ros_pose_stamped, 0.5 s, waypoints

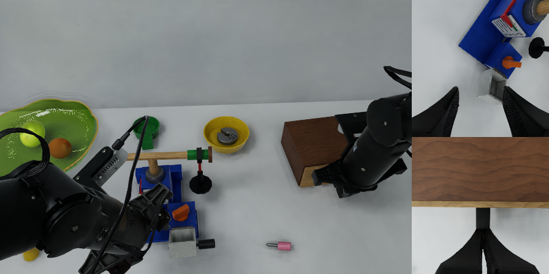R 352 -214 35, 20 1 -98, 10 -99 1, 0. L 246 112 93, 34 -22 -91, 61 -69 39, 49. Camera 8 25 540, 69 0 -72, -3 -100 -3
right_pose: {position: {x: 0.3521, y: -0.2136, z: 0.0355}, orientation: {x: -0.994, y: -0.051, z: -0.100, w: 0.001}}
right_gripper: {position: 0.0000}
left_pose: {position: {x: 0.2456, y: 0.1124, z: 0.0926}, orientation: {x: 0.911, y: 0.358, z: 0.122, w: 0.167}}
left_gripper: {position: 0.0493}

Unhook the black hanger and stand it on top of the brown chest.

right_pose: {position: {x: 0.3437, y: -0.2130, z: 0.0938}, orientation: {x: -0.993, y: -0.055, z: -0.107, w: 0.007}}
right_gripper: {position: 0.0396}
left_pose: {position: {x: 0.2455, y: 0.1124, z: 0.0924}, orientation: {x: 0.911, y: 0.358, z: 0.121, w: 0.167}}
left_gripper: {position: 0.0500}
